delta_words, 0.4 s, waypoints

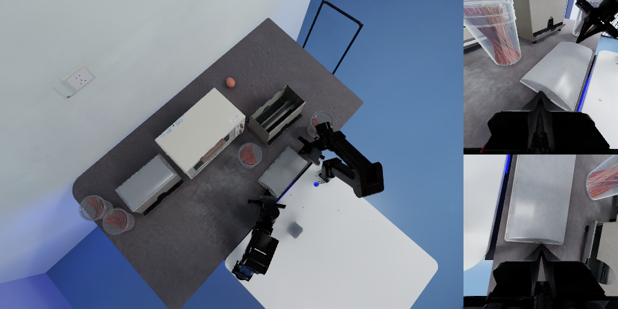R 340 1296 367, -52 85 -4, -76 -44 48, 0. L 169 1298 174, 13 51 85, 99 1 -15, 0. Camera 1314, 0 96 26, 100 0 0

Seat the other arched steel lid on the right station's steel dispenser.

R left 5 down 1 near 6 tipaway 0 L right 5 down 1 away 4 tipaway 0
